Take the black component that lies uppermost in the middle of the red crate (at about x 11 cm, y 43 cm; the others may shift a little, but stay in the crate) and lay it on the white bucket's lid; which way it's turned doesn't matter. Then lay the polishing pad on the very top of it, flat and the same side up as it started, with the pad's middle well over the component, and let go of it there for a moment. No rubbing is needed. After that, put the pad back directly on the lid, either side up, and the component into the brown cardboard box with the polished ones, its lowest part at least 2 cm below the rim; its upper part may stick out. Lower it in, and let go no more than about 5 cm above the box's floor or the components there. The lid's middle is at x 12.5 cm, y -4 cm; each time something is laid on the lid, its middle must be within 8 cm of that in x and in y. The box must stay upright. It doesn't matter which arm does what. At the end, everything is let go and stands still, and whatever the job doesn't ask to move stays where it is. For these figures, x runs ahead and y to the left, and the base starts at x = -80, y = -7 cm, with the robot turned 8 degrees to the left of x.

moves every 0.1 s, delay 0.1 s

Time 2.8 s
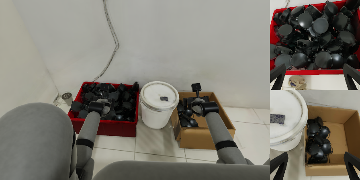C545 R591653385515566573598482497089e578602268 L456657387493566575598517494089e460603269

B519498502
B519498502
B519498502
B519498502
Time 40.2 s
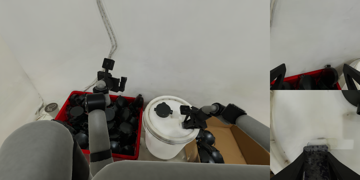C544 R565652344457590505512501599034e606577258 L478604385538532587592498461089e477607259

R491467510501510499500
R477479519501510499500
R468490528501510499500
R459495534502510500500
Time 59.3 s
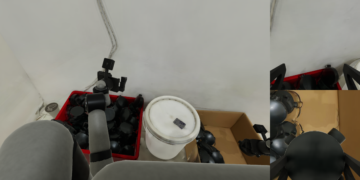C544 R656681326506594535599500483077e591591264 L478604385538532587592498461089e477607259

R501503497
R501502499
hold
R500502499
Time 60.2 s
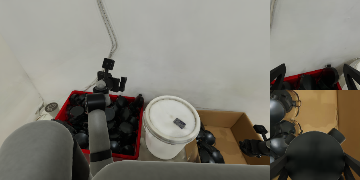C545 R659686323507594534599499484077e594595261 L480608382537532587592498462089e480612255

R499522500e499522500 L500521500e500522499
R499523500e499523500 L500522500e500522499
R498523501e499523500 L500522500e500522499
R498523501e500523500 L500522500e500522499
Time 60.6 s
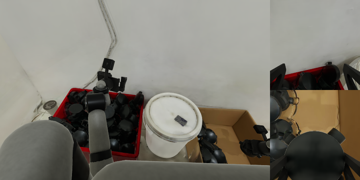C545 R659687322507594534599498484077e594596260 L480609381537532587592498462089e480613255

R498522501e500522500 L500522500e500522499
R498523501e499523500 L500522500e500522499
R498523501e499523500 L500522500e500522499
R497523501e499523500 L500522500e500522499
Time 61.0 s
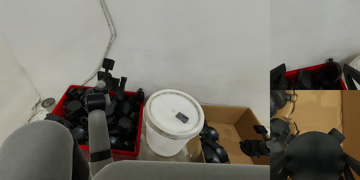C545 R662688327507594534599498484077e597597265 L483610385537532587592498462089e483614259

R497522501e500522500 L500521500e500522499
R498522501e500522500 L499522500e500522499
R498523500e500523500 L499522500e500522499
R498523501e499523500 L500522500e500522499
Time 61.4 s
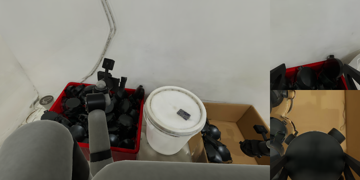C544 R660687325507594534599498484077e595596263 L481609383537532587592498462089e481613257

R498523501e499523500 L500522500e500522499
R497523501e499523500 L500522500e500522499
R498523501e500522500 L500522500e500522499
R498522501e500522500 L500522500e500522499
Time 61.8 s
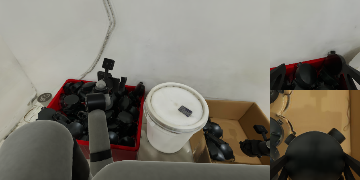C545 R657683323508594534599498483077e592592262 L479605383537532587592498461089e478609256

R498523500e499523500 L500522500e500522499
R498523500e499523500 L500522500e500522499
R497523501e499523500 L500522500e500522499
R498522501e500523500 L500522500e500522499
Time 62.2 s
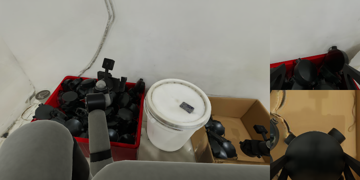C545 R659687323507594534599498485077e594596261 L479609380536532588593498463089e480612254

R499516501e500516500 L500516500e500516499
R498511501e500511500 L500510500e500510499
R498506501e499507499 L500506500e500506499
R498505501e499506499 L500505500e500505499
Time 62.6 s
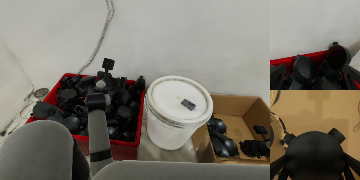C545 R659688322507594534599498484077e594597261 L480610381537532587592498462089e480613255

R498504502e499505499 L500504500e500505500
R498504502e499506499 L500505500e500505500
R498505502e499506499 L500505500e500505499
R497504502e499505499 L500505500e500504499
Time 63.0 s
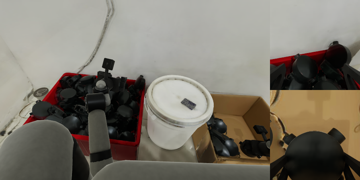C545 R659688322507594534599498484077e594597261 L480610381537532587592498462089e480613255

R498503501e499506498 L500505500e500505500
R498504502e499507498 L500505500e500506500
R498505502e499507499 L500506500e500506500
R498505500e499506499 L499506500e500505500
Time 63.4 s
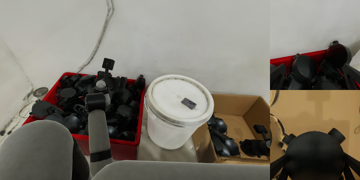C545 R659688322507594534599498484077e594597261 L480610381537531587592498462089e480614254

R497505500e499506499 L499505500e500505500
R498504501e500505499 L500505500e500505500
R498505500e500506499 L500505500e500505500
R498505501e499506499 L499505500e500505500
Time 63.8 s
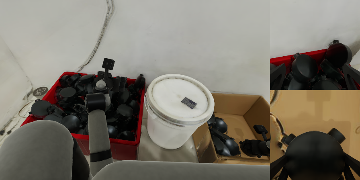C544 R660684326507594534599498486077e596593264 L480606383536531588593498463089e481610256

R498505501e499506499 L499505500e500505500
R497505501e499507498 L499506500e500505500
R497505502e499506499 L499505500e500505500
R497504500e499504499 L500503500e500503500
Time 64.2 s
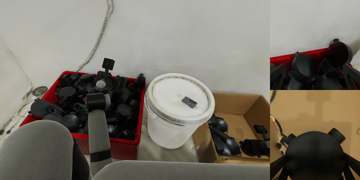C544 R660684326507594534599498486077e596593264 L480606383536531588593498463089e481610256

R498503500e499504498 L500503500e500503500
R498502500e499504498 L500503500e500502500
R498502500e499504498 L499503500e500502500
R497502501e499504498 L499503500e500502500
R498502501 L500502500
R499502500
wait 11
R500501500500500500514
R500501500500500500513
